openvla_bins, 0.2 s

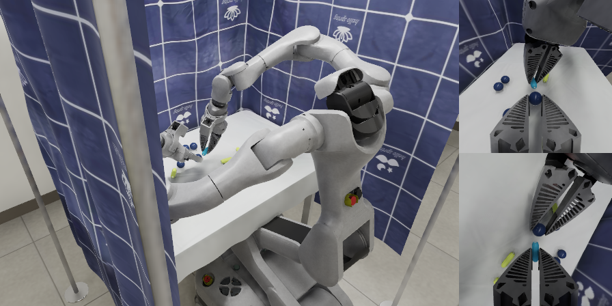R -95 -16 1460, -24 70 68, -89 -43 13, 16. L -132 19 1417, 46 23 86, 78 36 -52, 32. Camera 889, 0 -83 -56

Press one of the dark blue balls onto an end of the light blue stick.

126 129 126 128 124 126 0 130 129 126 127 130 129 45
